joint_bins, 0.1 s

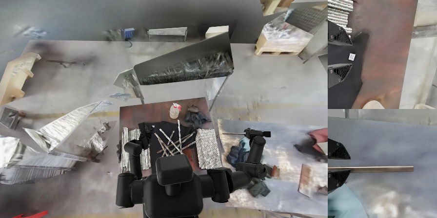R joints -10 -54 -9 -46 -122 25 -48, 365 -739 32, 28 -26 -92, -95 8 -31, 20. L joints 4 1 1 -128 48 76 39, 447 145 109, 65 -11 -75, 7 -97 21, 37. Camera 61 35 1336, 42 -2 -91, -6 -100 0

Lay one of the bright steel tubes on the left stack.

137 126 119 116 122 127 119 66 127 127 120 136 158 112 160 67
